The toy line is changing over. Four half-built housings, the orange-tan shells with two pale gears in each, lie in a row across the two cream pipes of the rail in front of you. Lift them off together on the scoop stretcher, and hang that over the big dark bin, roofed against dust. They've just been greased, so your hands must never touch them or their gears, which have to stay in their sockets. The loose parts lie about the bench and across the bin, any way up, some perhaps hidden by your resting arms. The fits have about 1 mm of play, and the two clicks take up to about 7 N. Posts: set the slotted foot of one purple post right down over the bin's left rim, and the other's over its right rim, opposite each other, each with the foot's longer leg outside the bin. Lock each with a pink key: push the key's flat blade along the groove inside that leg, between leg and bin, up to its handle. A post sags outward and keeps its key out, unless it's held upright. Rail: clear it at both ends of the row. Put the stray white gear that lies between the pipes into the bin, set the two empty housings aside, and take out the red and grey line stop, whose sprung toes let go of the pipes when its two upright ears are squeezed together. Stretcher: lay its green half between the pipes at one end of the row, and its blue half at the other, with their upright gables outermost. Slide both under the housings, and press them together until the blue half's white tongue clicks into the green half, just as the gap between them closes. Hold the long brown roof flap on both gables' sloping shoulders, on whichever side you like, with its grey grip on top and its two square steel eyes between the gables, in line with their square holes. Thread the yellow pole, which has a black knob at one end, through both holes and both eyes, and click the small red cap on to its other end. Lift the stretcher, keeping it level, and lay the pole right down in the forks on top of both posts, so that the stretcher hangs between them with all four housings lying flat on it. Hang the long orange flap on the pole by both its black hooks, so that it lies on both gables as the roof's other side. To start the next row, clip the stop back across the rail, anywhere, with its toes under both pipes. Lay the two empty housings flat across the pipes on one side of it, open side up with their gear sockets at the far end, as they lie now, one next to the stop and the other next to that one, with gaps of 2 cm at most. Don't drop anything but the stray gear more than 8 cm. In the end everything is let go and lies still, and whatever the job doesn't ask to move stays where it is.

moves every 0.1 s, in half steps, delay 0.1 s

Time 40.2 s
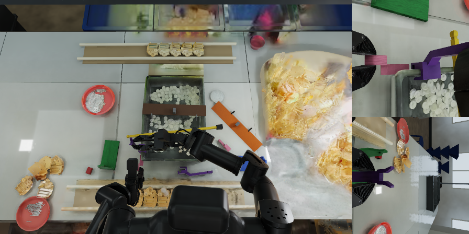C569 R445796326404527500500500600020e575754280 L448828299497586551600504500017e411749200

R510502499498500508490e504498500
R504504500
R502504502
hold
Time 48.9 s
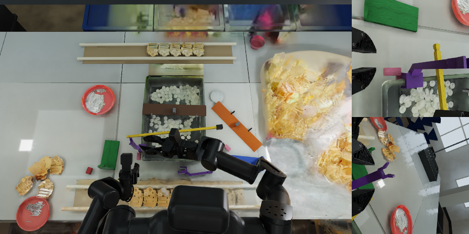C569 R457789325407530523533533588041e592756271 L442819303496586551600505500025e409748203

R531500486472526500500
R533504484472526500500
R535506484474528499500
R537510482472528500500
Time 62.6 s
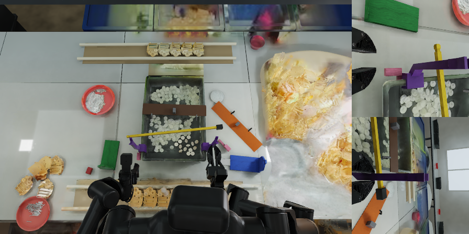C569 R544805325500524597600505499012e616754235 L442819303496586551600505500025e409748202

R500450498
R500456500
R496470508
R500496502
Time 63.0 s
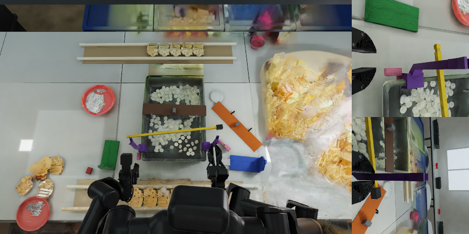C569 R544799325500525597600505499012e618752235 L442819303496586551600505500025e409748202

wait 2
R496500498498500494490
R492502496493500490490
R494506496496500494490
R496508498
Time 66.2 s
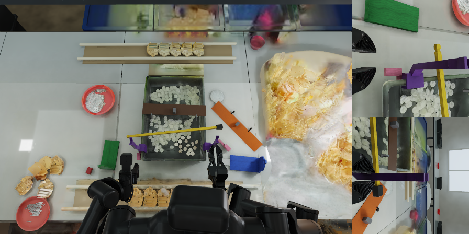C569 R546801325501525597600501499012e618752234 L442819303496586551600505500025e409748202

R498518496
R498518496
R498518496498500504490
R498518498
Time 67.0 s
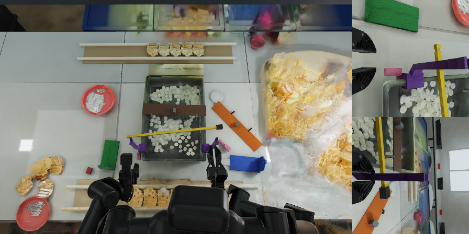C569 R545807324500526597600504499012e615755232 L442819303496586551600505500025e409748202

R502514498500500504490
R502516498500500506490
R502518498500500506490
R500516498500500506490
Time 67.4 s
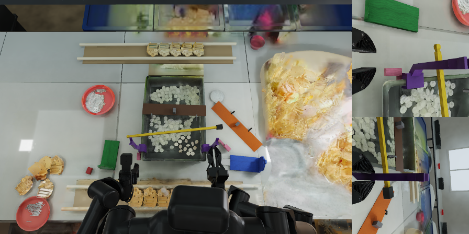C569 R545810324499525597600508499012e614756231 L442819303496586551600505500025e409748202

R500518498
R500514498498500504490
R500508498
R500506498
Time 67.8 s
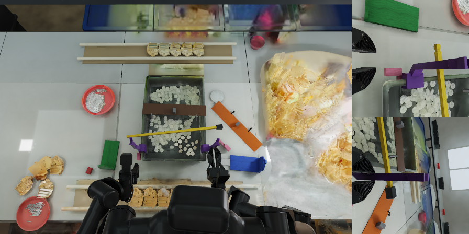C569 R546812325498525597599511499012e612757231 L442819303496586551600505500025e409748202

R500506496
R498506496
R500506496
R500506496
R500506496
R498506498
R500504498500498498538
R500502496500498498538
R500500498500500500532
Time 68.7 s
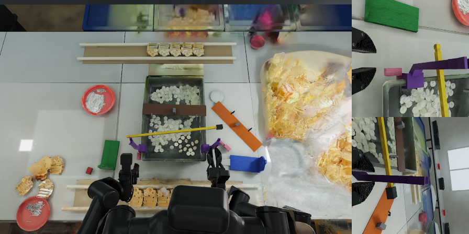C569 R545812324498525597599511499025e613757231 L442819303496586551600505500025e409748202

R500496500500500500514
R505496480498498500500
R510494459496496498500
R528512462490488493500
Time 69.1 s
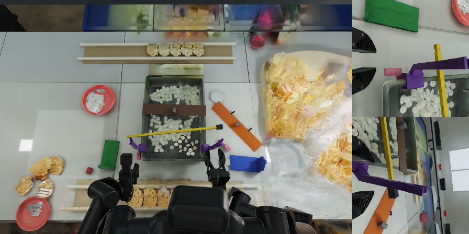C569 R546813322497527596599510500048e615755230 L442819303496586551600505500025e409748202

R541528480481478489500
R550528495479476485500
R542518504481476485500
R533512510481476487500
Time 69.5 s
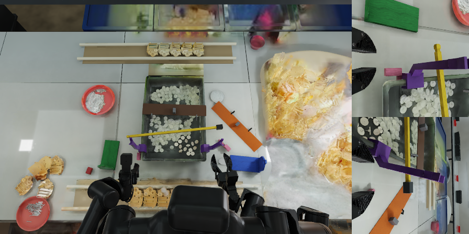C569 R554819317486541590599503514048e625745231 L442819303496586551600505500025e409748202

R531508514481476487500
R525502519481474487500
R525500523481476487500
R526498529481476489500
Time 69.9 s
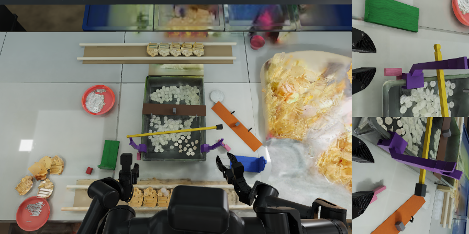C569 R560824318475557578595497532048e634733236 L442819303496586551600505500025e409748202

R526498531479476489500
R534504534481480487500
R534504534485482489500
R529506526489488491500
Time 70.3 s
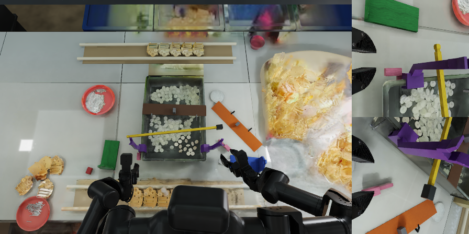C569 R565826321469571563588497547048e637725241 L442819303496586551600505500025e409748202

R529506522489490491500
R521506517488488493500
R521502521492490494500
R517500519494492496500
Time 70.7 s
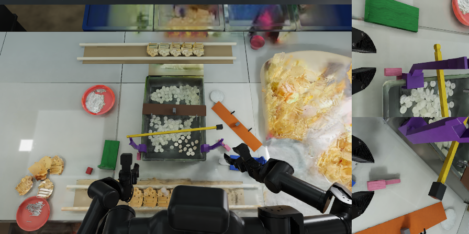C569 R570829323468579553583497555048e638723244 L442819303496586551600505500025e409748202

R509498512496496496500
R507496514494494496500
R507500512490490497500
R511498519492490494500
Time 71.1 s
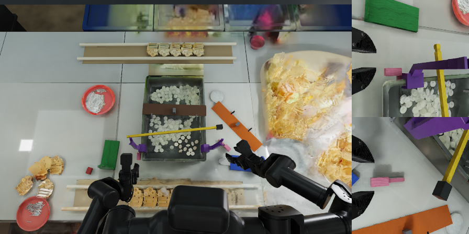C569 R572831323467583545580499560048e637723246 L442819303496586551600505500025e409748202

R511498519492490494500
R505496516496494496500
R503494514
R500496508
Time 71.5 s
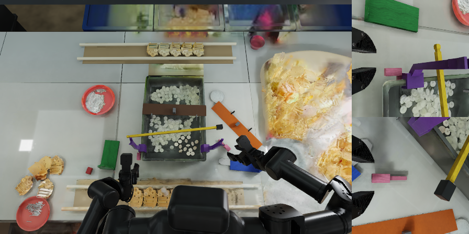C569 R574831325468586539577500564048e636723249 L442819303496586551600505500025e409748202

R500496506
R500496506
R498496506
R498496504
R500496502
R500498502
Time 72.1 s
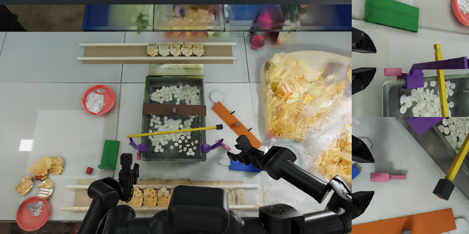C569 R574831326468586539577500564048e636723249 L442819303496586551600505500025e409748202

Re500506494
hold
R498502496
R498502496
hold
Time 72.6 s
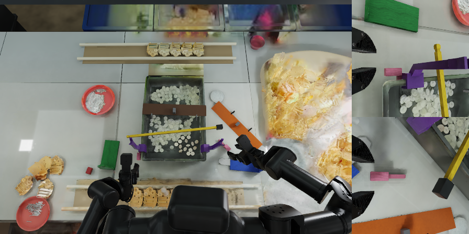C569 R574831326468586539577499564048e636724249 L442819303496586551600505500025e409748202

hold
hold
hold
R494516508
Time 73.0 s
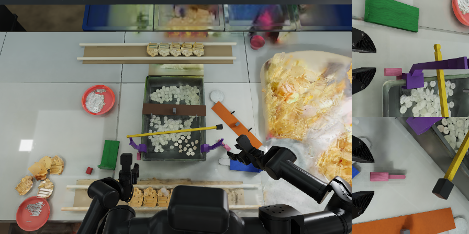C569 R574831326468586539577500564048e636724249 L442819303496586551600505500025e409748202

R489528515
R489530515
R495526512
R497522510
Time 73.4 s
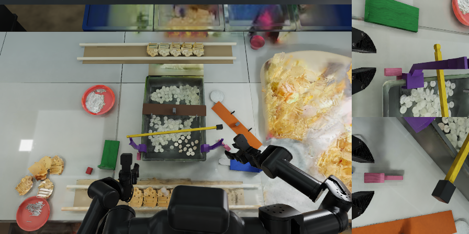C569 R571835328467586539577500564048e634728250 L442819303496586551600505500025e409748202

R496518508
R496514506
R498514506
R498514506
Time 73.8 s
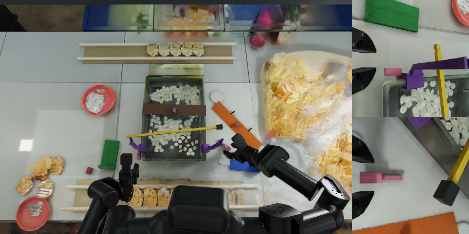C569 R570838330468586539577500564048e632731252 L442819303496586551600505500025e409748202

R498514508
R498512508
R500506504
hold
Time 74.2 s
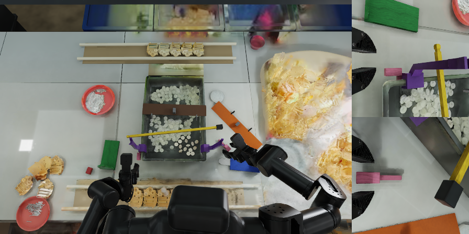C569 R570841331468586539577500564048e630733253 L442819303496586551600505500025e408748202

hold
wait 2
R502500502498500502460 L524496507502512498525
R502500502498500502460 L549492511502522496525
R502500502500500500461 L567486516502528496519
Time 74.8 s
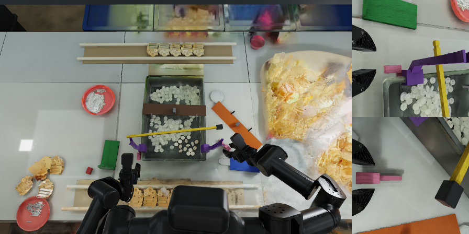C569 R570841331467586539577501564030e630733253 L445818304499586551600504495037e407748204

R500500500500500500479 L573484518504532496507
R500500498500500500481 L557488515504524496500
R500500498500500500481 L555488513504524496500
R500500498500500500481 L567488516504528496500
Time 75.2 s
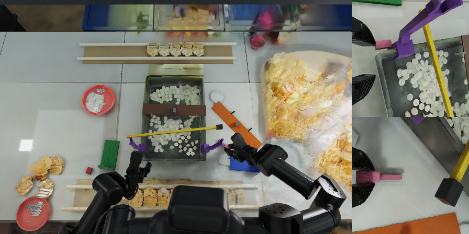C569 R570841331467586539577500564020e630733253 L457816307511585552597502476049e405748211

L557488515504524496500e502514536
R498480500 L559488515504526496500
R498458500 L565486516504528496500
R500456504 L557486515502524496500
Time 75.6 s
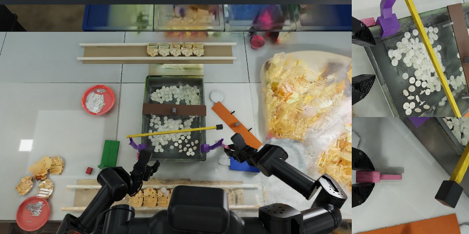C569 R570839330467586538577501564020e631732252 L469814309523583550591499459049e404750219

R496468498495504510490 L555488515502524496500
R489478485487506521490 L565488516504530496500
R495482490491504517490 L555488515504524498500
R497492488489506517490 L555488515504524498500
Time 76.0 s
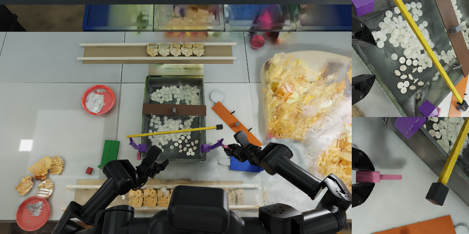C569 R568832328460585534577511562020e633728251 L481811312535581546582498442049e404752229

R489496483485508523490 L565488516504530496500
R495500486489508519490 L557488515502524496500
R497502486489508519490 L553490515502524498500
R491500480487508523490 L567488516504528496500
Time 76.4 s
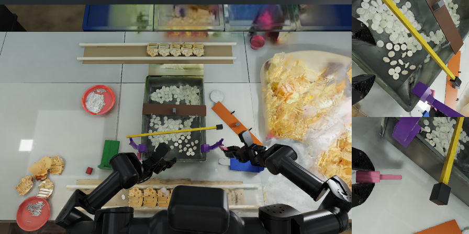C569 R565831325449581529577528557020e634728250 L492809314545580541570497429049e405752240

R495502486489506519490 L557488515504524496500
R495502484489508519490 L559486515504524496500
R491500482487510523490 L567486516504530496500
R493502482489508519490 L559486515504524496500
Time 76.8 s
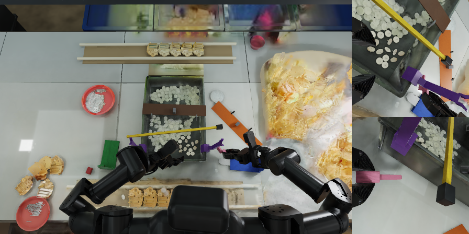C569 R562831321438574525574545550020e634728249 L504807317554578533555497417049e408752251

R493502484489508519490 L557488515504524496500
R487500483489510525490 L567488514502530496500
R493504484491508521490 L557486517504524496500
R493504482489508519490 L557486517504524496500
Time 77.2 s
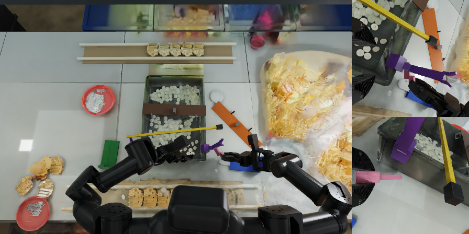C569 R560831317428565523568560542020e634730247 L516804320562575523539497408049e412750262

R487500483487510525490 L565488512504528496500
R491502484491508521490 L557488515504524498500
R493504482491510519490 L557490515504524498500
R489500479489512523490 L565488516504528496500e545492548
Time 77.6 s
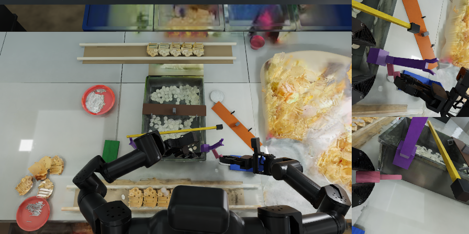C569 R558830314420555523560573534020e633732246 L528802322567573513522498402049e418748272

R491504480491510519490e491522482 L557488513504524496500e540494538
R489504479489510523490e487526481 L553490513504524496500
R485500477488514531490 L559488515504528496500
R484504471488516531490 L541490512502516498500
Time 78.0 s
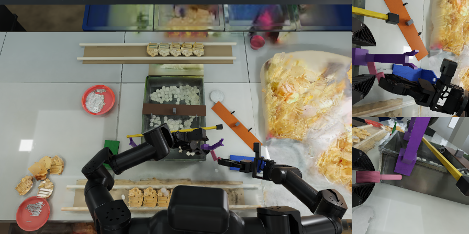C569 R554829310413542526548584524020e631736243 L539800324571571502503500400049e424747280

R484504471488518531490 L514498505
R484502471488518531490
R484504469488518531490
R482504469490518531490
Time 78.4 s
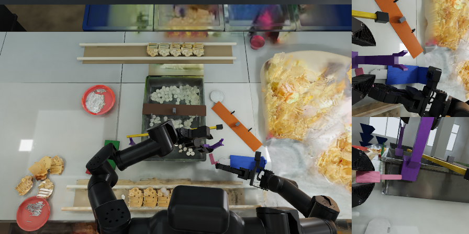C569 R551828304409523534529595512020e627742239 L543799326571570499499500400049e428745283

R482504469490520531490
R480504469490520531490
R482504469490520529490
R489504481493512518490
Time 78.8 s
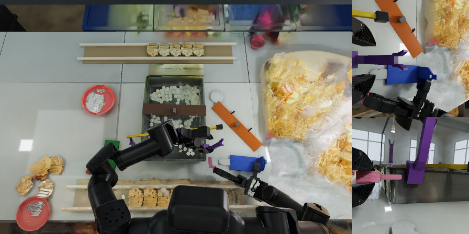C569 R547828298411505546507600503020e622748234 L543799325571570499499500400049e428745283

R490506499496506506490
R489502515500504502490
R487498517
R489500515500502502490
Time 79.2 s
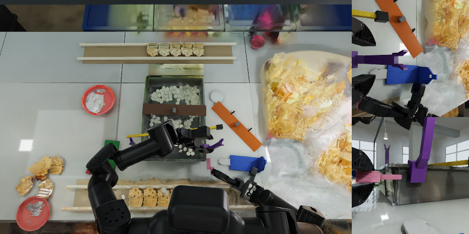C569 R544828298413501550502600500020e619751232 L543799325571570499499500400049e428745283

R493500514
R493500510500502502490
R495500510
R493500510498502502490
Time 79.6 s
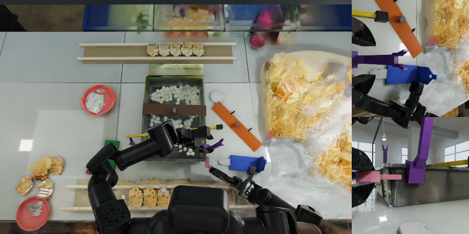C569 R542828299414500551500600500020e618752233 L543799325571570499499500400049e428745283

R495500512
R496500508
R500500504
hold
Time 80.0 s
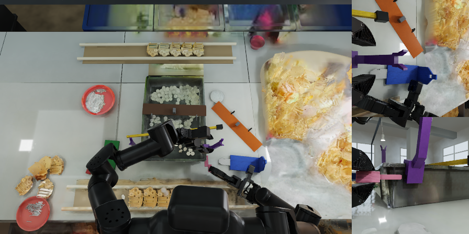C569 R541828301414500551500600500020e617753233 L543799325571570499499500400049e428745283

hold
L514512501
L526522501
L526522497
L518520497
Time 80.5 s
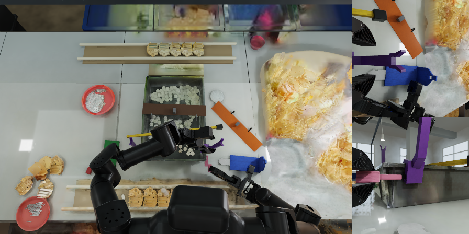C569 R542828301414500551500600500020e617753233 L546802326571571499499500400049e431746284

L516518499
L514514499
L512512499
L510510501
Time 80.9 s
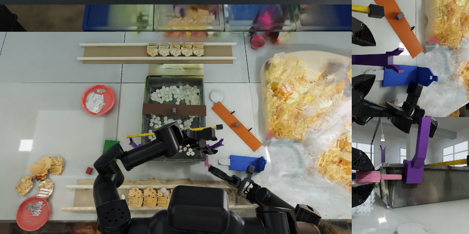C569 R542828301414500551500600500020e617753233 L549805326571571499499500400049e434748284

L510508499
L508506500
L508508500
L508508500
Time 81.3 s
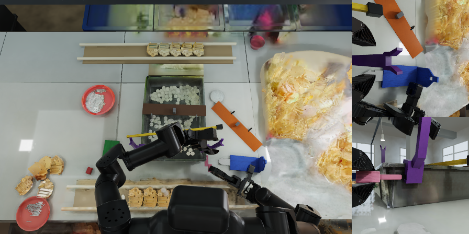C569 R542828301414500551500600500020e617753233 L551807326571571499499500400049e436748284

L504504498
hold
hold
hold
L500500500502500500460
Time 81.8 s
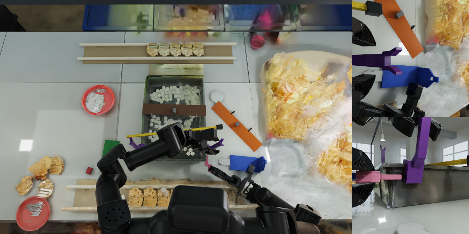C569 R542828301414500551500600500020e617753233 L551807325571571499499500400049e436748284

L500500500502500500460
L500500498500500500460
L500500500500500500478
L500500500500500500481
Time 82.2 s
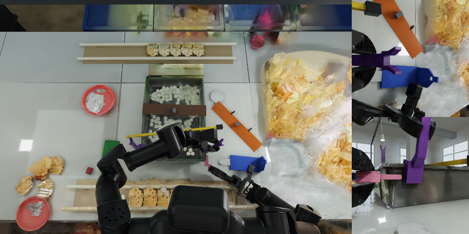C569 R542828301414500551500600500020e617753233 L552807325571571500499501400020e436749283

L498500500500500500481
L498500500500500500481
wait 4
R498500504502500498490 L492496500499500488490
R496500508502502498490 L488492501499500476490
R497500510502502498490 L486492501499500476490
R496498504 L492498500499498486490
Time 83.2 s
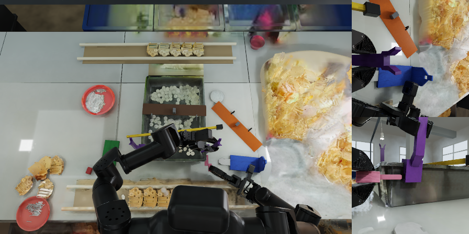C569 R542829302415501552501600500020e617753233 L550806325578563499498501400020e432750280

L494500500499498490490
L492498500499500486490
L490498501499500484490
L490498501499498484490
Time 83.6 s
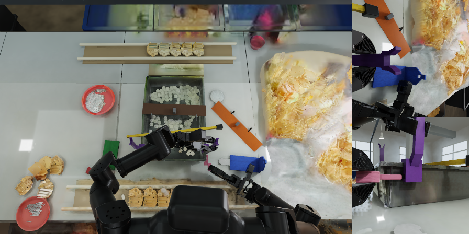C569 R541829302415501552501600500020e617753233 L549805325584555499498501400020e428752276

L490498501499498486490
L494500498500500492490
hold
hold
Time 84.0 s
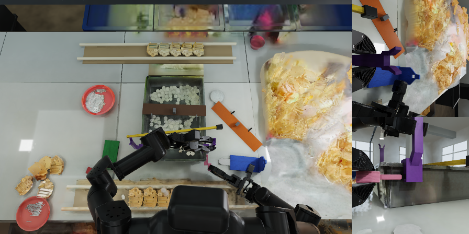C569 R541829302415501552501600500020e617753233 L547804325588548500499501400020e426753273

hold
hold
R498500506
R499498510502502500490
R498498508
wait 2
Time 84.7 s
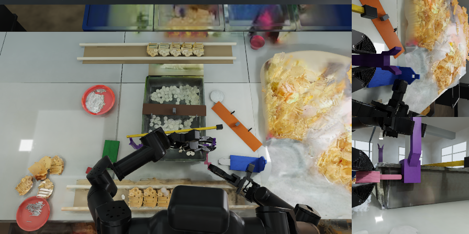C569 R541828304415500553501600501020e617753233 L547804325588548499499501400020e426753273

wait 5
R500502500
hold
hold
hold
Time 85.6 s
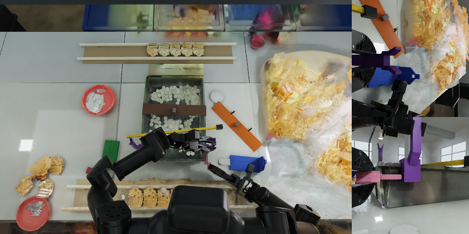C569 R541829304415500553501600501020e616754233 L547804325588548499499501400020e426753273

hold
R498498502
R496498504500502500490
R498498508
R499498512
R499500516
R501500518
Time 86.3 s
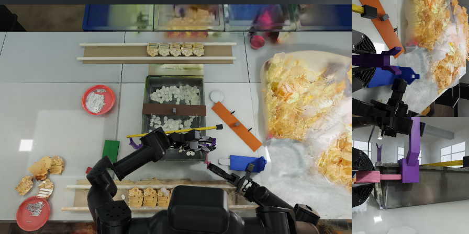C569 R541828305416500554501600501020e616754234 L547804325588548499499501400020e426753273

R501498518
R501498516
R501500516
R499500516
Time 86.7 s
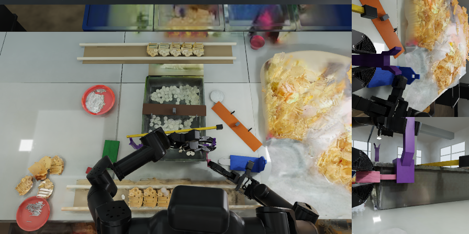C569 R541828308416500554501600501020e615754236 L547804325588548499499501400020e426753273

R499500518
R501500514
R501500514
R501500514
